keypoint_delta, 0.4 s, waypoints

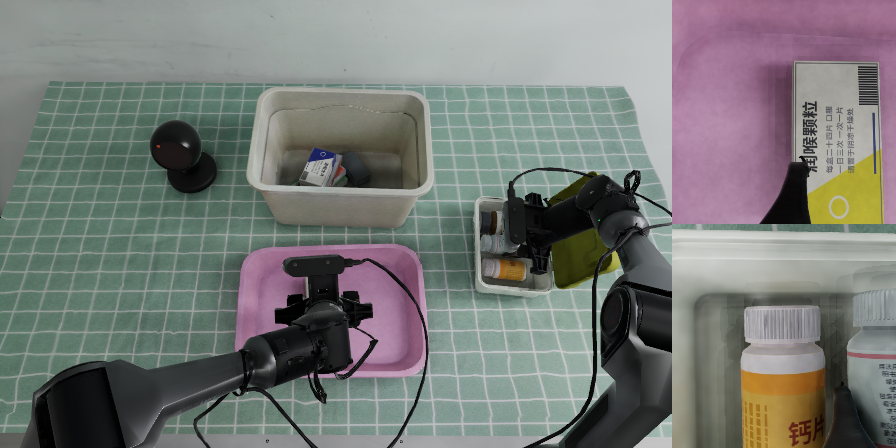R 321 818 385, -33 94 13, 8 -10 99, 35. L -22 762 253, -4 87 49, 100 1 6, 58. Camera 862, 0 89 46, 100 0 0

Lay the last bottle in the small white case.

R503511498498499502499502491 L500501500504499501495499500
